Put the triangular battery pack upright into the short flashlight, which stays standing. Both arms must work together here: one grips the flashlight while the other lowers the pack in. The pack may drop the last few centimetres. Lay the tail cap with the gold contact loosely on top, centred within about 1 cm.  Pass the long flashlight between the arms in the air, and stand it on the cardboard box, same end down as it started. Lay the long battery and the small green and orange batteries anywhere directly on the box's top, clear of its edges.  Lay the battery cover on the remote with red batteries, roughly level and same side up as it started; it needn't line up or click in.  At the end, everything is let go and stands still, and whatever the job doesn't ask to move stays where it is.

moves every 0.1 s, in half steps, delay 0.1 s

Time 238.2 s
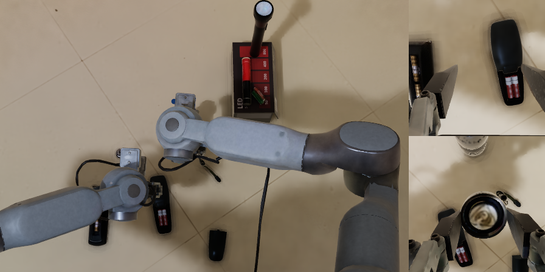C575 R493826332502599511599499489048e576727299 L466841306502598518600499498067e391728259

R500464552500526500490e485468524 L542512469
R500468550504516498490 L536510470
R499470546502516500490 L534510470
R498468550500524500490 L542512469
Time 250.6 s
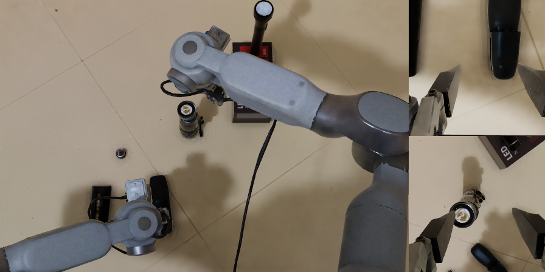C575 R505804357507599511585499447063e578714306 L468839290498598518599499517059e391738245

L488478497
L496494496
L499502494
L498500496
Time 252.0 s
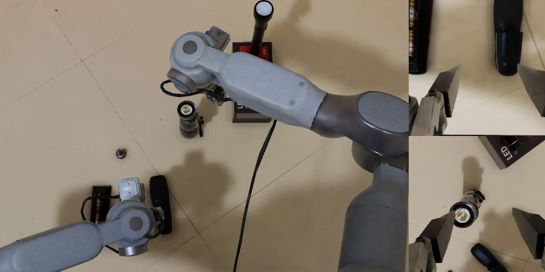C575 R505804357507599511585499447063e578714306 L466836290498598518599499517059e388736243

hold
hold
hold
hold
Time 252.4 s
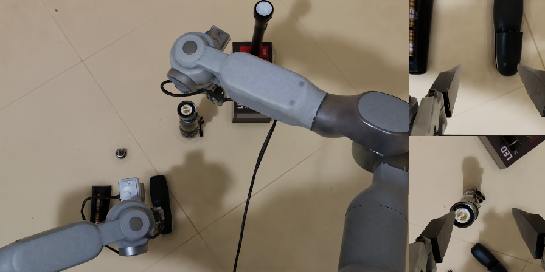C575 R505804357507599511585499447063e578714306 L466836290498598518599499517059e388736243

hold
hold
hold
hold
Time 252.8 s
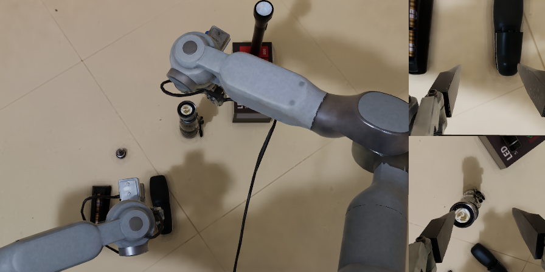C575 R505804357507599511585499447063e578714306 L466836290498598518599499517059e388736243

done
